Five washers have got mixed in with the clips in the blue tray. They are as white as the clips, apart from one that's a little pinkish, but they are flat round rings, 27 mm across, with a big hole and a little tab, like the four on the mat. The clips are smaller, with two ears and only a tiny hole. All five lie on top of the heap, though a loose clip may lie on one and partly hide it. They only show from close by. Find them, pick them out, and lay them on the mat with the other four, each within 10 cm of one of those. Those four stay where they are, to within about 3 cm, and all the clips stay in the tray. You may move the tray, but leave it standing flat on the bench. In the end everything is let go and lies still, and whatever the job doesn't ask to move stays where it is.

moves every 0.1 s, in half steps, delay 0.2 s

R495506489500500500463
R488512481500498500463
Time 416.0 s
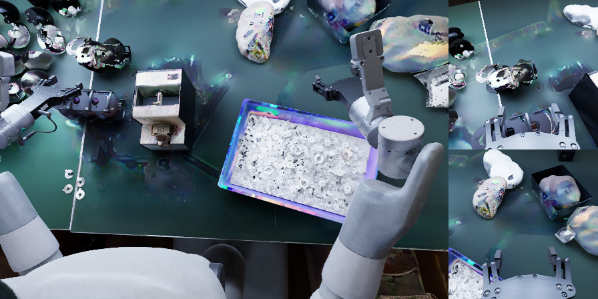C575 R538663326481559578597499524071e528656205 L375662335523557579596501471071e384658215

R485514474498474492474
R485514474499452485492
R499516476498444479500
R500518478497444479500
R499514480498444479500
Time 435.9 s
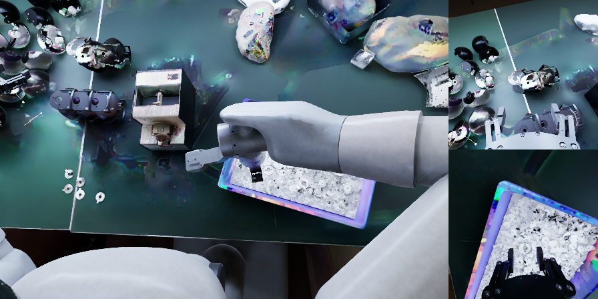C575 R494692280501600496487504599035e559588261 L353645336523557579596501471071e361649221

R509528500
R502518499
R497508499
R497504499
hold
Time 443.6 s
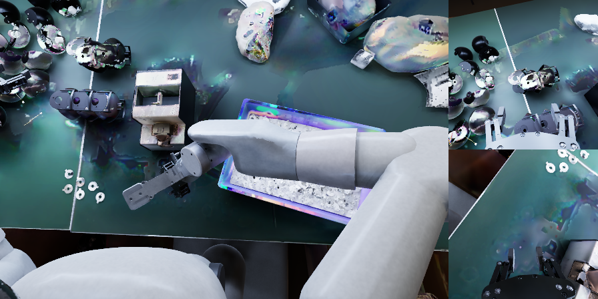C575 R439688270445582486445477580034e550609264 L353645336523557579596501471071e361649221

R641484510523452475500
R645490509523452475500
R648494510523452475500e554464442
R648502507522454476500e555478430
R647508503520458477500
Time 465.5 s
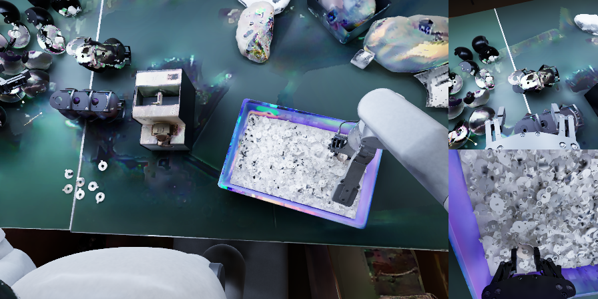C575 R544699287493600498405494532026e578594227 L353645336523557579596501471071e361649221

R361462468491520513490
R356468466491522513490
R354474467490524516490
R353478464488524517490
R355484460487528518490e476540546
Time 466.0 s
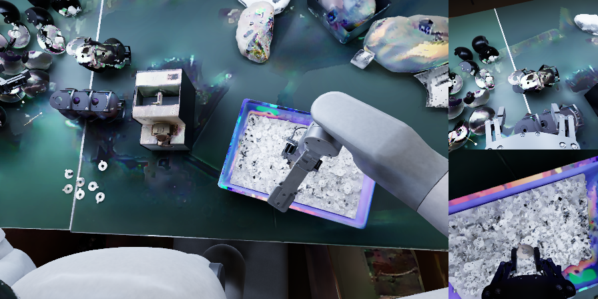C575 R512689280482598493416488552026e577595232 L353645336523557579596501471071e361649221

R353488459487528520490e471548545
R351496456486530521490
R350498454485530519490
R351502456486530521490
R351506456486530521490
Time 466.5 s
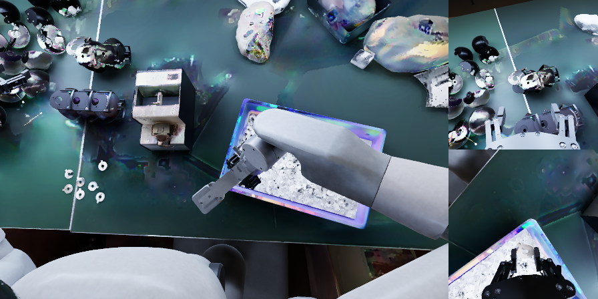C575 R477686272465593491437484576026e569605243 L353645336523557579596501471071e361649221

R352512453483530520490
R352514453484530521490e420610506
R353518456484532521490e411620486
R350522454483532520490
R348522455482528518490
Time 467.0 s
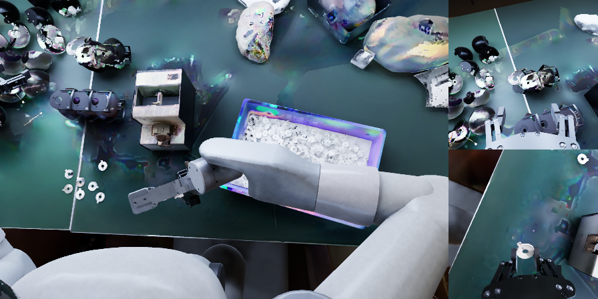C575 R441689265447585494466485593026e553625250 L353645336523557579596501471071e361649221

R347518457483528520490
R350518463485526519490
R352518462486524516490
R360522469488522512490
R365528471488518512490e380538437
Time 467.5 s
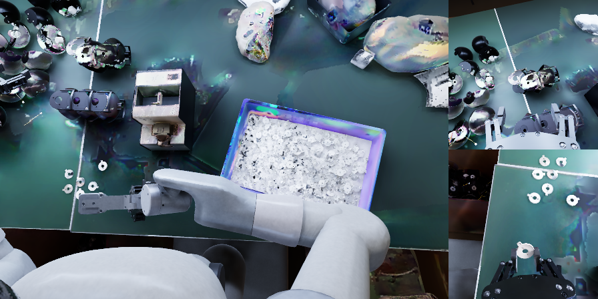C575 R405695258435576501493492599026e527648241 L353645336523557579596501471071e361649221

R400532478491512509490e410522449
R429534482492510506490
R461532493497506504490
R477526494
R489520496
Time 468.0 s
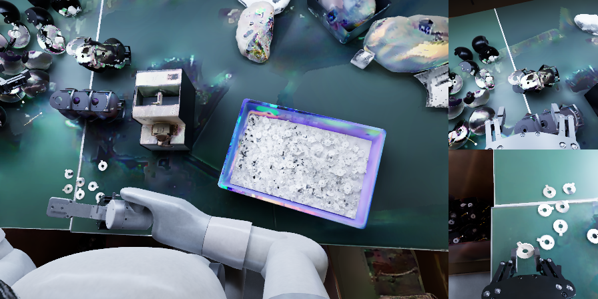C575 R380703254430571505506499600026e505656230 L353645336523557579596501471071e361649221

R494512496
R496504497500500500514
R497500499500500500509
R499498498500500500506e501496511
Re503498510
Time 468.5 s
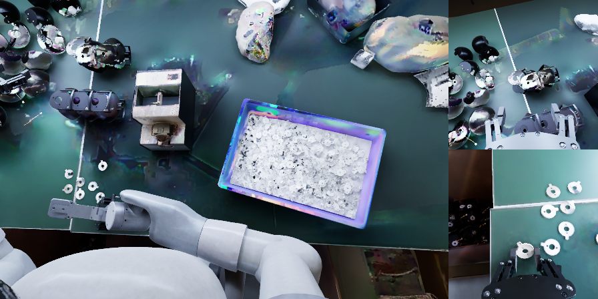C575 R378706253429571505507499600031e502656229 L353645336523557579596501471071e361649221

hold
hold
hold
hold
hold
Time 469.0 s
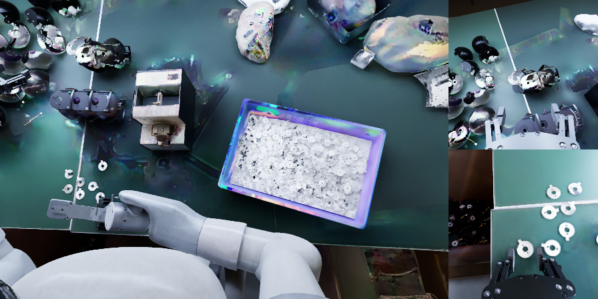C575 R378706253429571505507499600034e502656230 L353645336523557579596501471071e361649221

hold
R504488503
R508476503
R540458514498502496500
R571446523498504492500
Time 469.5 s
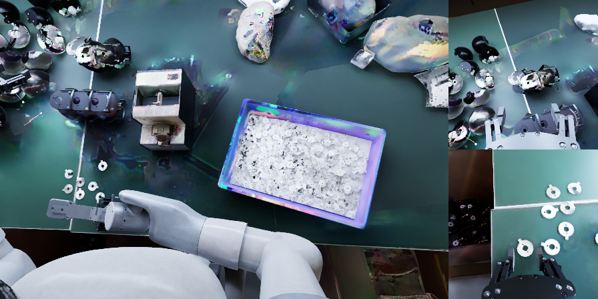C575 R379705253430571505507499600034e504656231 L353645336523557579596501471071e361649221

R609452540498506487506
R631462544496506484506
R646474551497508479505
R646478551496508478500
R646480551496510473500
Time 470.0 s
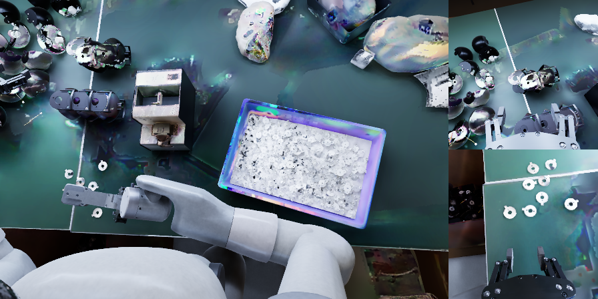C575 R402694259438578505511502599039e519653236 L353645336523557579596501471071e361649221

R648478556497512472500e617366632
R672476564497512463500e618338627
R700472580497514457500e621320605
R710470586498516456500e615316575
R701468590502516459500e596326542
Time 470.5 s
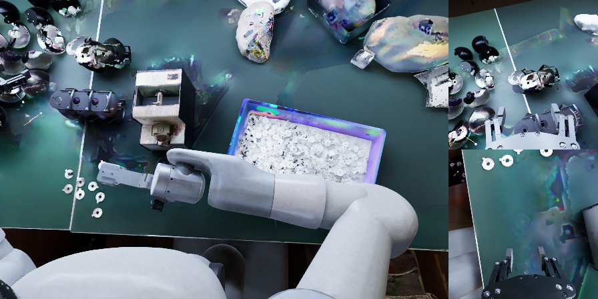C575 R427691265450587502516507598040e538639250 L353645336523557579596501471071e361649221

R672472582503514465500
R650480564499512471500
R649492558497512472500
R652500559498512474500e537412480
R651512557497510477500
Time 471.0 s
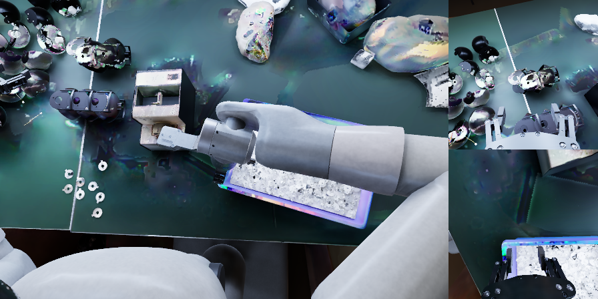C575 R471686279480598500528506596040e559603259 L353645336523557579596501471071e361649221

R649520558498510479500
R626534547497510481500
R604544538497508486500
R565544524498504492500
R536540514
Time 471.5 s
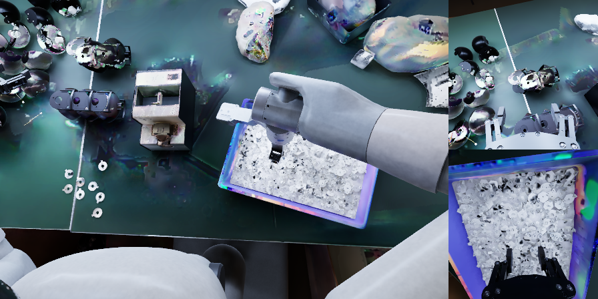C575 R509692291501600497536503593040e565587255 L353645336523557579596501471071e361649221

R513528505
R507520501e489492514
R501510502e489488514
R501500506
R498498505
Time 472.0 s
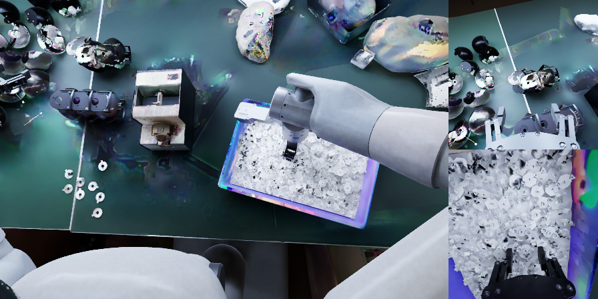C575 R516700293503600496538503593040e564587256 L353645336523557579596501471071e361649221

hold
hold
R500506500502506499500
R501512497502512499500
R502516495500512500500
R503514496499510498500
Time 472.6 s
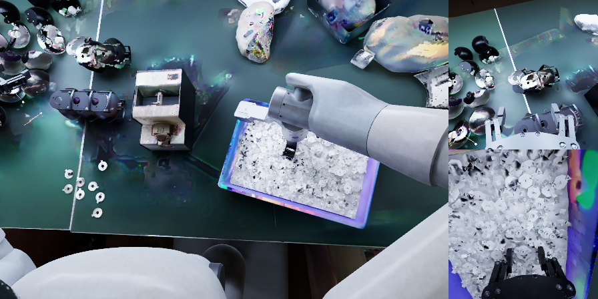C575 R516700294504600497540501592040e564587256 L353645336523557579596501471071e361649221

R503508496499506498477e495496507
R501504497500502500477e496490506
R502500504502500499484
R499498503500500500491
R497500499500500500491
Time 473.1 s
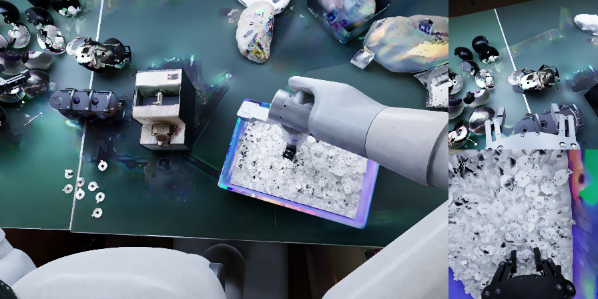C575 R517703293504600496545501589027e564588256 L353645336523557579596501471071e361649221

R498500501500500500491
hold
hold
hold
hold
